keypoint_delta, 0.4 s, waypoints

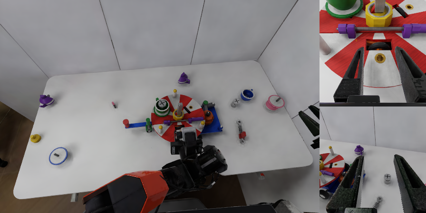R 412 398 217, -42 0 91, 91 3 42, 35. L 85 582 225, -9 39 92, 99 0 10, 37. Camera 688, 0 86 51, 100 0 0

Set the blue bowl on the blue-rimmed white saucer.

R518506567507502518572581501 L500431519492472508520493506
